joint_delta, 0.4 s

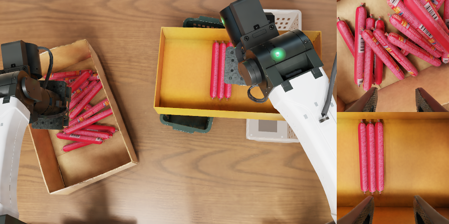R joints 26 106 105 -73 8 27, 377 -103 233, 32 -2 -95, -6 -100 0, 39. L joints 10 94 75 -65 2 -77, 310 307 148, 11 0 -99, 99 -3 11, 37. Camera 144 -3 875, 21 9 -97, 2 -100 -9

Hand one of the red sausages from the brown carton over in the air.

R500500500500500500499 L485522499539477728499
